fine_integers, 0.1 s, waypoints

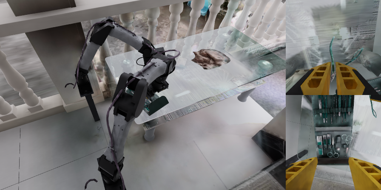R 333 -25 102, -7 24 -97, 97 25 -1, 61. L 417 166 13, 17 -4 -99, -10 -100 3, 7. Camera 39 -555 791, 26 59 -76, 92 -40 0
33330,-2477,10187,-17969,-23045,-2175,6089,41731,16562,1288,30933,-1441,2607,740

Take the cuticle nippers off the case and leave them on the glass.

33331,-2477,10188,-17941,-23110,-2212,5992,41694,16684,1286,30924,-1436,2588,1850
